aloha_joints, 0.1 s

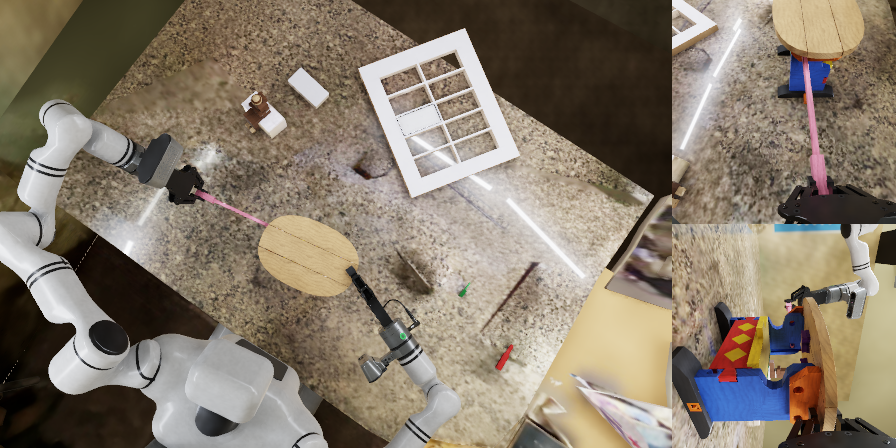R joints -7 109 -84 -89 -62 -75 -2, 319 -83 151, 44 90 0, 0 0 100, 19. L joints -29 -58 88 70 76 104 258, 310 297 126, 3 -49 -87, -100 -7 0, 14. Camera 292 -54 1163, 10 5 -99, 48 -88 1
[-0.507, -1.011, 1.539, 1.224, 1.323, 1.807, 4.510, 0.22, -0.126, 1.911, -1.460, -1.556, -1.082, -1.312, -0.035, 0.31]

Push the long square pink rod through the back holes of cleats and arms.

[-0.510, -1.021, 1.539, 1.244, 1.320, 1.797, 4.489, 0.00, -0.129, 1.895, -1.480, -1.556, -1.064, -1.295, -0.046, 0.32]
